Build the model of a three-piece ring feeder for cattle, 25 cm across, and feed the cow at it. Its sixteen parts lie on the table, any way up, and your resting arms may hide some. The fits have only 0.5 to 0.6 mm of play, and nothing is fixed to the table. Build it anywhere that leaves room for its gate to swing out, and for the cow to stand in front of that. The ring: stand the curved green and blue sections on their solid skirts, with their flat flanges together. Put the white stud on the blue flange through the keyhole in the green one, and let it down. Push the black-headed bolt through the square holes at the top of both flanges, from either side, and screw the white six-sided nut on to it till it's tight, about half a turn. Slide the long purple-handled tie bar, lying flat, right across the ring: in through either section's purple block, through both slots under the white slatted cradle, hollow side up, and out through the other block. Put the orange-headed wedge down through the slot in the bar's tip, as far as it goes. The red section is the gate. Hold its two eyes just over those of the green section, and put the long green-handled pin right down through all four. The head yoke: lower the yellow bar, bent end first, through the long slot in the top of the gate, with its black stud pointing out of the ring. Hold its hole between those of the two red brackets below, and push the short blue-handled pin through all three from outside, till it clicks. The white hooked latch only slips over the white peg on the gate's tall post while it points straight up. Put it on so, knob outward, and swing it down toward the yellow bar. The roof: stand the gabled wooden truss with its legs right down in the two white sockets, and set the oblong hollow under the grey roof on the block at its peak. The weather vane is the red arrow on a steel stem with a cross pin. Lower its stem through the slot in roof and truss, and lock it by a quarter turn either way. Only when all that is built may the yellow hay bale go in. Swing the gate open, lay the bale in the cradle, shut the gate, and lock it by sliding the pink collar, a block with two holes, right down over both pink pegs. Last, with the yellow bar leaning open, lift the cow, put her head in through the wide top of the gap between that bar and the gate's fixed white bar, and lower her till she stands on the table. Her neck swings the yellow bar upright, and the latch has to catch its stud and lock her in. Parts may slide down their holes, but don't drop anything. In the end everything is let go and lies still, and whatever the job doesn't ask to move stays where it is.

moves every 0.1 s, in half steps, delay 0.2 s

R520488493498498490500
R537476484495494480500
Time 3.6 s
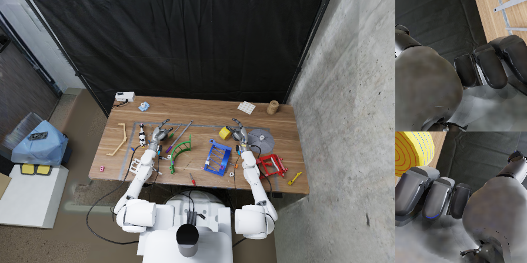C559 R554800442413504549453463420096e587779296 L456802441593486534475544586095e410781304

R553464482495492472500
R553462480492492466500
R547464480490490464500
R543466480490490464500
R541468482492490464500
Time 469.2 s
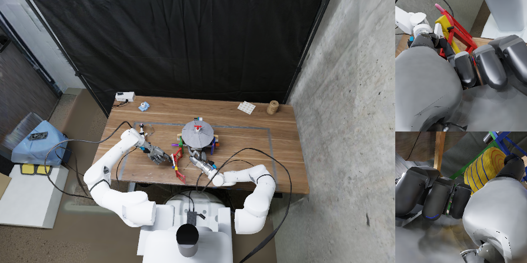C559 R499819416501452588600496496082e581756337 L460803378574500433500600500012e385739327

R501498472
R502496446
R503500426498500498500
R509498424498500494500
R509498430498500494500
R519498433498504490500
R529498433499506486500 Le496488504
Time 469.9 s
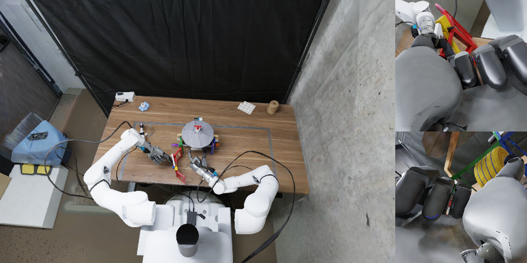C559 R501818401501452587600493495082e586754336 L460803378574500433500600500012e385739327

R531496437499504486500 Le496486504
R544496452497506484500 L494500502
R560494465499508482500
R563494473499508482500
R565494481499506480500 L506500498500494500500
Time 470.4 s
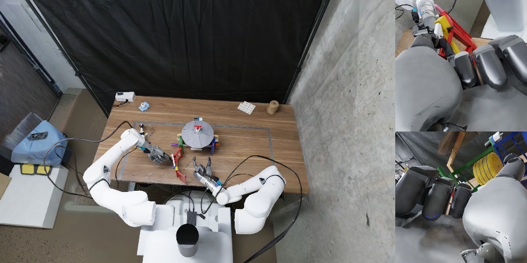C559 R511817388499452588597479489082e594749333 L460803378574500433500600500012e384738327

R569492487499508478500e551464474 L516500493500488500500
R570492491499508478500e549466470 L516500491500488500500
R570494493499508480500 L522500489498484500500
R572492497499508478500 L528500489498480500500
R570492497499508478500 L528502489500482500500
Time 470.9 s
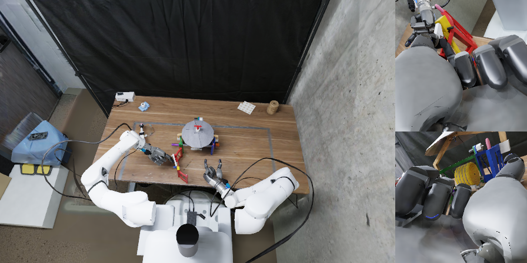C559 R528816385496453588591462483082e605741328 L463803377581499441500600499012e382738324

R568492501499508480500 L528502491500480500500
R570492507499508480500 L532502491500476500500
R568492509501508480500 L532502491500478500500
R565492521501508482500 L532502493500478500500
R562494533499508482500 L538502496500474498500
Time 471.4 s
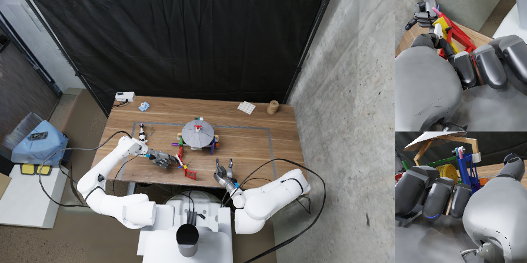C559 R546815386494454588581446477082e612732323 L471803377591500458500600500012e379740317

R552492538499506484500 L532502495500478498500
R540492548501504486500 L534504498498476500500
R537496560501504488500 L542502504498470500500
R524494545502504492500 L532502501500480500500
R507492522 L530502503500478500500
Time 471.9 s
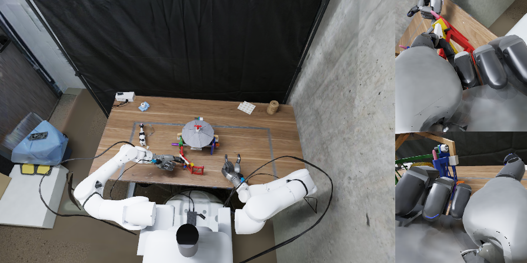C559 R558815396492456589572435474082e614726321 L480802378598499481501600499012e378742310

R498498504 L541500510500470500500
L547502512498466498500e509542474
L547500514498466498500e517556475
L545500518498468496500
L541500516498472496500
